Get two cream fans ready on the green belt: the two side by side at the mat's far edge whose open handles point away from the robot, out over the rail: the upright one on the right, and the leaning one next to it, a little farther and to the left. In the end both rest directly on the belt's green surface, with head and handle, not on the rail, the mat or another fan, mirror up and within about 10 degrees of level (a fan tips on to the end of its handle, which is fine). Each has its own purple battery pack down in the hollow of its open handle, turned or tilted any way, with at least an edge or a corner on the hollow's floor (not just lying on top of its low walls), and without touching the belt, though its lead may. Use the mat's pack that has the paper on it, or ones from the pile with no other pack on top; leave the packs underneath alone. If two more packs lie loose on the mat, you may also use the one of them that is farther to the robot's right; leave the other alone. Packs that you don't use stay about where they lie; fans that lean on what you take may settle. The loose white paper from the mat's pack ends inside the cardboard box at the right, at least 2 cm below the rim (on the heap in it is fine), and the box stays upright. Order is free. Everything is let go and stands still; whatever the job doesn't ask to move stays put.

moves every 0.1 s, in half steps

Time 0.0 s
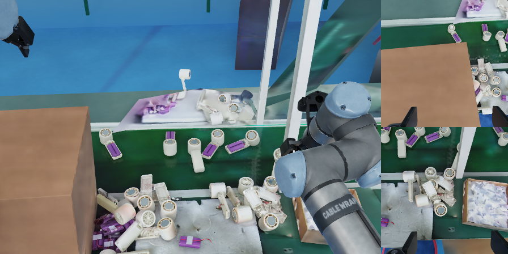C537 R575674451499588547600498505088 L403599446499589546600500502088

R492508503498500500481
R483514508498498500481
R458536517494496499481
R434558528492494499490
R402586541488492499490
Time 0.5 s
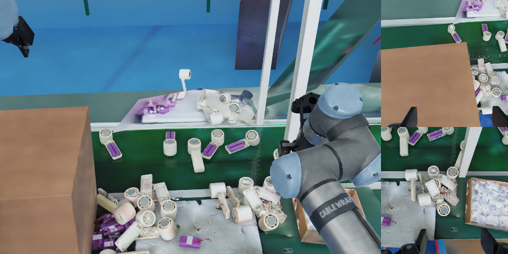C537 R570677452498589546600498507068 L403599446499589546600500502088

R377608552484490498500
R356624559482488496500
R345634564480488496500
R339640565478486495500
R335642567478486495500
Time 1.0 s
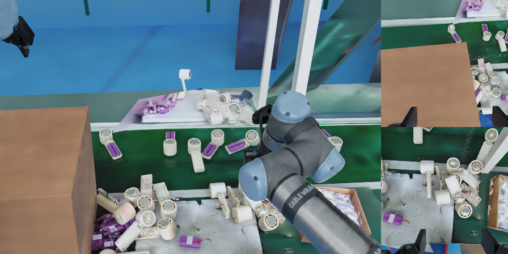C537 R552693460497592538599498512069 L403599446499589546600500502088

R333644567478486497500
R333646567478486497500
R333646565478486497500
R333644567478486497500
R333642567478486497500
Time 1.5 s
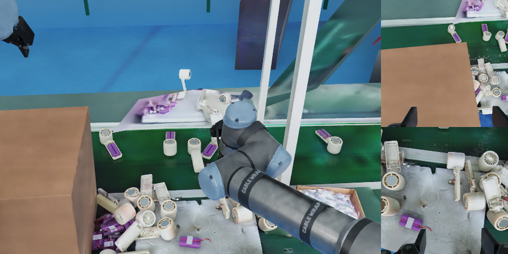C537 R525716472497596526598498520069 L403599446499589546600500502088

R333644569478486497500
R331644568480488498500
R331644568480488498500
R339634565482488498500
R350624561482488496500
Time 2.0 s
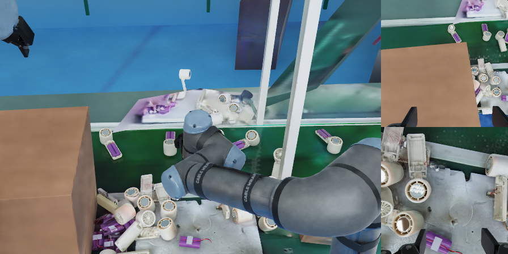C537 R500737482497599516596499527069 L403599446499589546600500502088

R375600549484490496500
R396578542486492498500
R426554529490494499500
R449536520492496499500
R468522512
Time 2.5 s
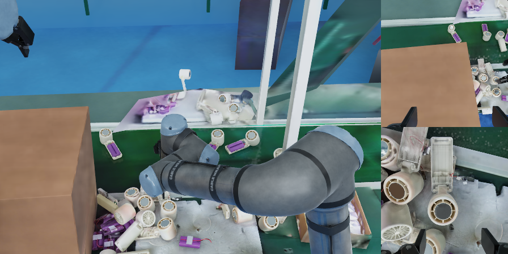C537 R486748488497600509595500531069 L403599446499589546600500502088

R481512506
R490506503
R494504501
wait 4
R498514502
R496526502500500502500
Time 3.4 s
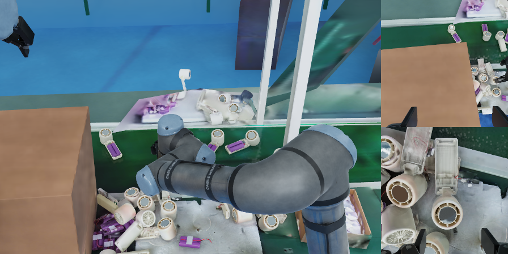C537 R484750489497600508595500531069 L403599446499589546600500502088

R491556507501498506500
R487584508501498510500
R489600511501498510500
R491606511501500508500
R493594509
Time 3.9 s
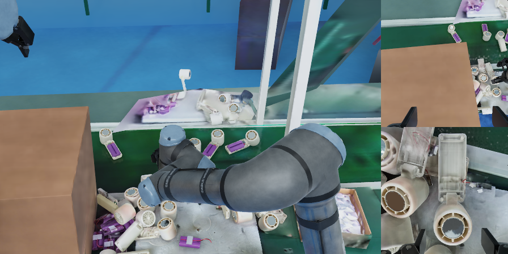C537 R482760490493599508595503532069 L403599446499589546600500502088

R495582507
R498556504
R500536502
R502520500500500500460
R502510500498500500460
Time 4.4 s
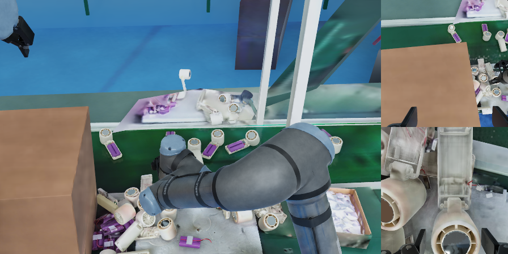C537 R481769491492599509595505532069 L403599446499589546600500502088

R502506500498500500460
R502504500
R502502500500500500460
R502500500500500500460
R502500500500500500460
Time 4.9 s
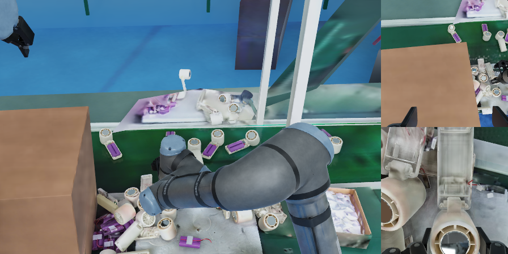C537 R481770491492599508595505532057 L403599446499589546600500502088

R510490503500500500460
R518478504
R527440509498510500490
R533402514498520500490
R522400569496540498490
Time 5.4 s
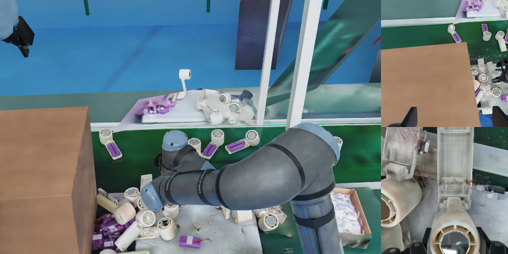C537 R483764492493599507596505529057 L403599446499589546600500502088

R512410620492556497490
R499440673490568497490
R493470707489574495490
R488494714489572495490
R488508714491568495490
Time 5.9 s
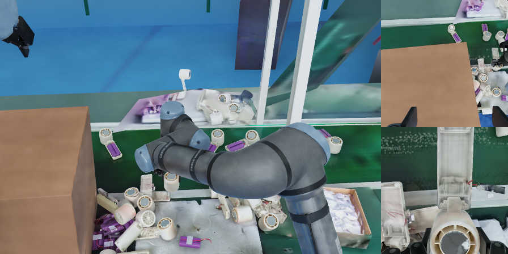C537 R483756516497600504600503496057 L403599446499589546600500502088

R491526676490560497490
R495538638492552497490
R499538593494540497490
R501534559496528500490
R502524532498518500490
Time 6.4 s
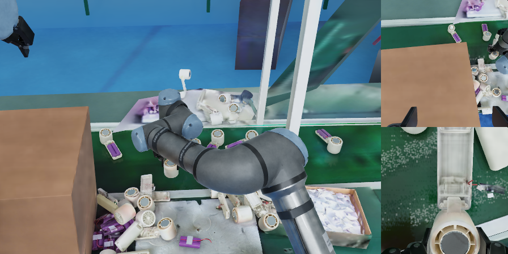C537 R482760536499600501596501471057 L403599446499589546600500502088

R502514518500510500490
R503508510
R503504504
R502500504
R502500502
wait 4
R504510502
R504522502
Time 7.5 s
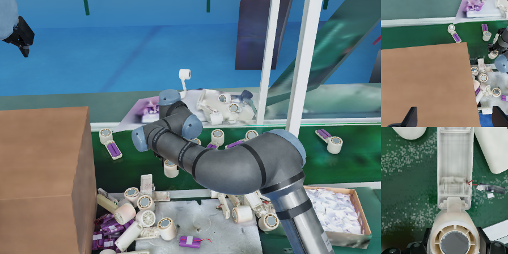C537 R482762537499600501595501468057 L403599446499589546600500502088

R506542503500498500490
R506560501
R506562501
R504558500
R502542500
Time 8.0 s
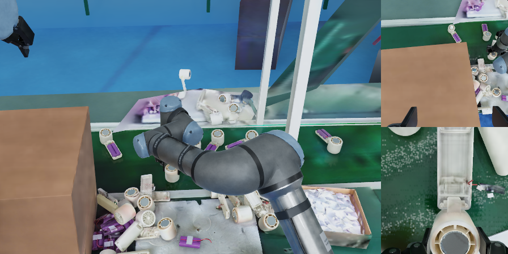C537 R482769538499600501595501469057 L403599446499589546600500502088

R502528500
R502516498498500500514
R502508498498500500512
R502504498498500500512
R500502498498500500512
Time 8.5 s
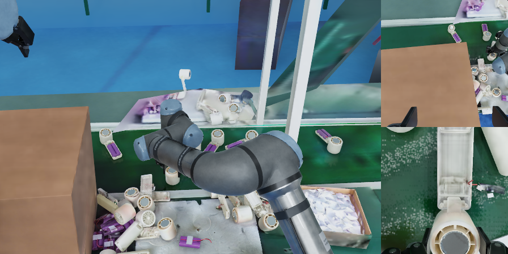C537 R483772538499600501595501469063 L403599446499589546600500502088

R500500500500500500512
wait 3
R500488500
R500478500
R498444496500498498500
R495410491
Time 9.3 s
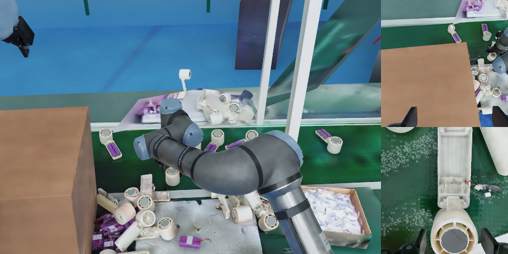C537 R483770538499600501595501469069 L403599446499589546600500502088

R482376468504494497500
R469354442507490495500
R448372399509488493500
R430400361509488491500
R418436331507488491500
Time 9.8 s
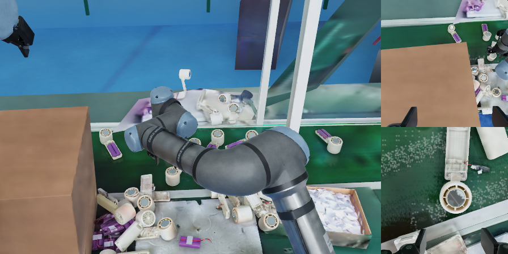C537 R477752527502600504596499473069 L403599446499589546600500502088

R408464314507490493500
R411486318507490493500
R416498329507490493500
R432508359507490495500
R445514387507492495500
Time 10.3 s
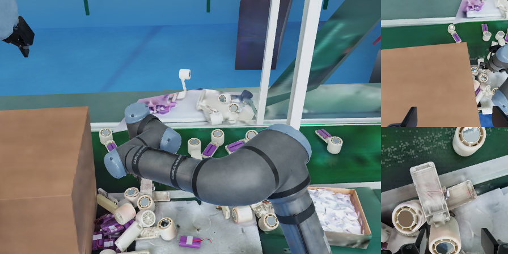C537 R465750503506600507597496478069 L403599446499589546600500502088

R463512421504494497500
R474510447
R486506468
R490502483
R495498491
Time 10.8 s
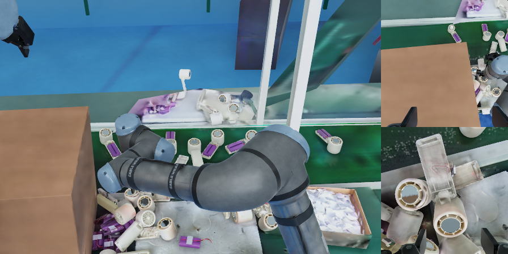C537 R460752494507599509598495480069 L403599446499589546600500502088

R497498496
R498496498
R498496498
R498496498
R500496498
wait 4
R500508500
R500518502
R502540504502500502500
R503562506
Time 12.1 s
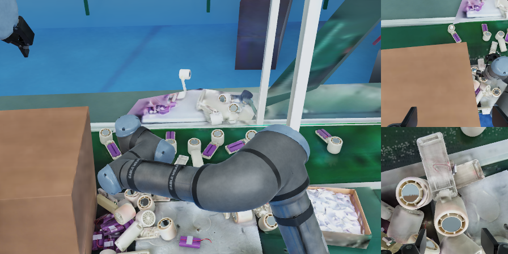C537 R460753493507599510598495481069 L403599446499589546600500502088

R505580507
R507588509
R507580507
R507570507
R505550505
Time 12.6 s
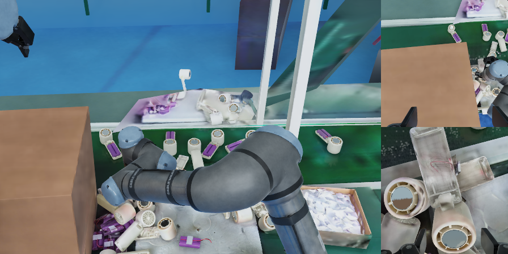C537 R461764494506599510598496481069 L403599446499589546600500502088

R504534502
R502520502498500502460
R502512500498500502460
R502508500498500502460
R502504500
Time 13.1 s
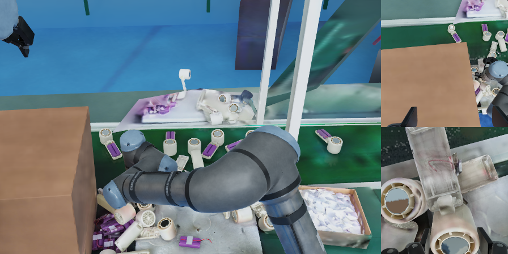C537 R461767495505599510598497481058 L403599446499589546600500502088

R502502500500500500460
R502502500500500500460
R500500500500500498460
R502490500500500498460
R502478500
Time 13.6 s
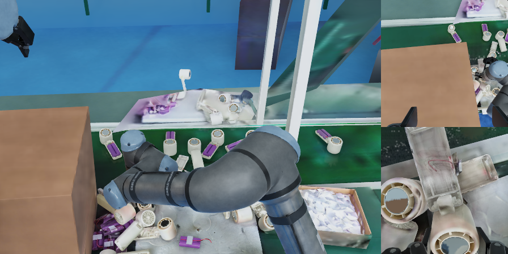C537 R461767495505599510598497481056 L403599446499589546600500502088

R506442501498504502490
R508410501496510503490
R509376527489522511490
R512356554482534516490
R507384606480542518490
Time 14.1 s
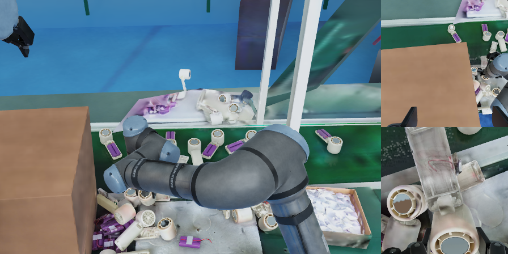C537 R462755497503600505596498473056 L403599446499589546600500502088

R502414649478544519490
R488456682478546519490
R476488701476546519490
R474528684476546519490
R473560660478544519490
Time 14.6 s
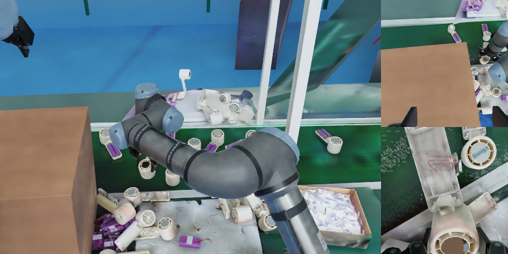C537 R460749523493600493587503451056 L403599446499589546600500502088

R482576617480538516490
R488580579484530512490
R494564548489522509490
R497546528493514505490
R498528516496508503490
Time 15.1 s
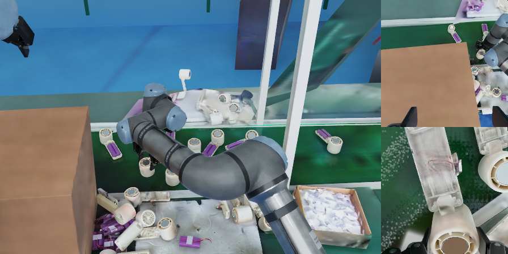C537 R458759535485598487579504439056 L403599446499589546600500502088

R497514508
R498506504
hold
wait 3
R500510502
R502522502
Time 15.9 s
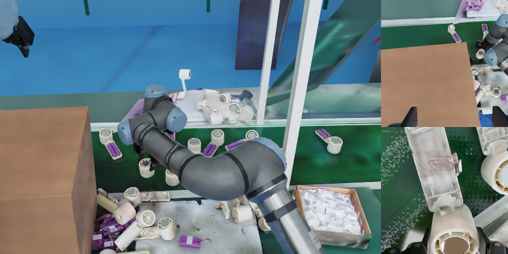C537 R458761536484598487578504437056 L403599446499589546600500502088

R502542502
R502560502
R502564500
R502560498
R502542498
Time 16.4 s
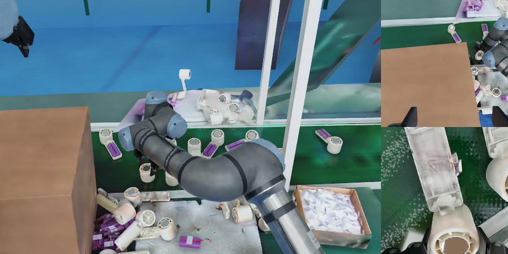C537 R458768536484598487578504437056 L403599446499589546600500502088

R502528498
R502516498500500498514
R500508498500500498513
R500506498500500500513
R500504498500500500513
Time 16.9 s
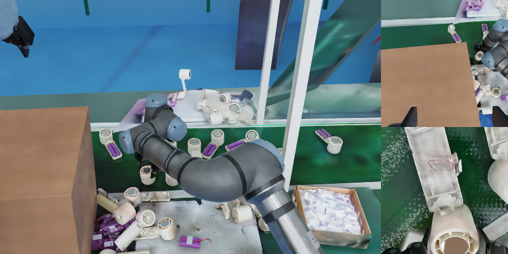C537 R458770536484598487578504437063 L403599446499589546600500502088

R500504498500500500513
hold
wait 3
R500488498
R500472498
R503434492502496498500
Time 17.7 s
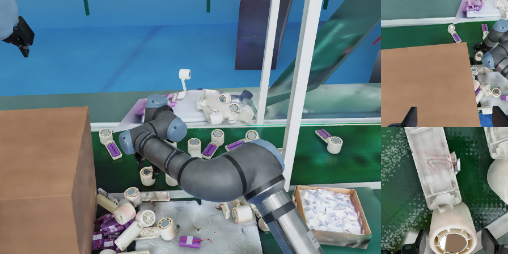C537 R458771536484598487578504437069 L403599446499589546600500502088

R505394489504490498500
R526372451506480497465
R547364413511470493465
R573392366511466493465
R591424332511464491490
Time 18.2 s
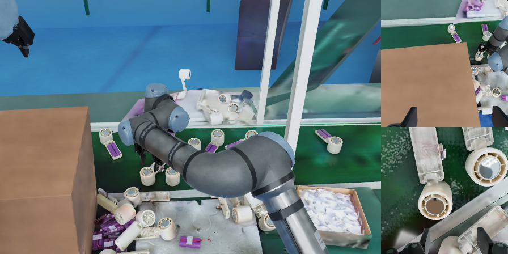C537 R463754527488599489584504446053 L403599446499589546600500502088

R603454309511464491473
R611474296511464491489
R616486288511464493500
R619492285513464493500
R619500285513466493500
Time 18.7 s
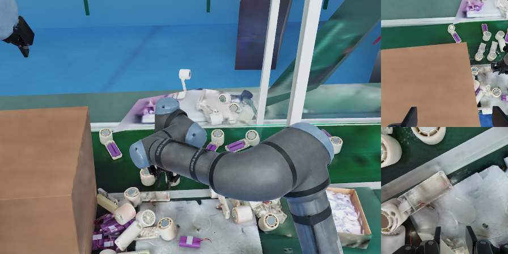C537 R479750497494600493593503463034 L403599446499589546600500502088

R619504285511466493500
R611526300511466493500
R603546315511464491500
R582558355511470493500
R562566389509474495500
